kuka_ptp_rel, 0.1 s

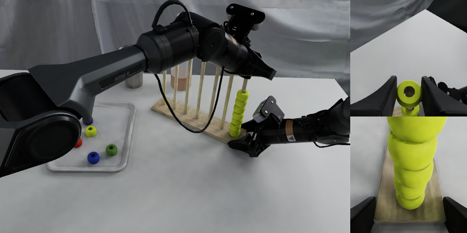R joints -15 131 -63 -89 -48 36, 432 -176 12, 39 72 -58, 87 -49 -2, 71. L joints -47 131 -125 0 34 -3, 451 -163 216, 60 -57 -57, -69 -73 0, 27. Camera -62 -20 513, 74 3 -67, 5 -100 2

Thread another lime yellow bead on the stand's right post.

R: GRIP(62.7)
L: GRIP(39.9)
